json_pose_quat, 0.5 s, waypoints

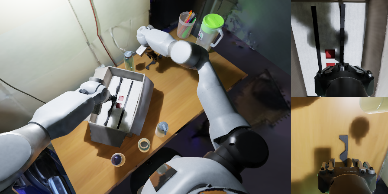R 641 -464 45, 2 -25 -97, 99 12 -1, 52. L 523 -53 140, 17 -22 -96, 80 60 1, 10. Camera 147 11 963, 30 -25 -92, -63 -77 0
{"right": {"position": [0.641, -0.464, 0.045], "rotation": [0.093, 0.658, 0.742, -0.087], "gripper": 0.052}, "left": {"position": [0.523, -0.053, 0.140], "rotation": [0.128, 0.442, 0.886, -0.060], "gripper": 0.010}}

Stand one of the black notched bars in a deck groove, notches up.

{"right": {"rotation": [0.093, 0.659, 0.741, -0.086]}, "left": {"position": [0.525, -0.054, 0.136], "rotation": [0.121, 0.442, 0.887, -0.058], "gripper": 0.000}}
